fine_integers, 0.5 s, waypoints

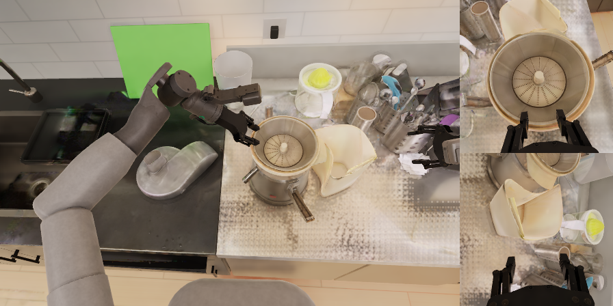R 465 -381 325, 38 55 -74, 81 19 56, 61. L 532 1 276, 0 -70 -71, -100 0 0, 40. Camera 99 3 911, 50 9 -86, 5 -100 -7
46469,-38126,32476,16471,24189,11305,6138,53171,65,27551,17657,-17605,7296,4025

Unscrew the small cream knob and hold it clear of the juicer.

46469,-38123,32471,16480,24186,11306,6158,52959,-5579,27130,17597,-17542,7305,3998
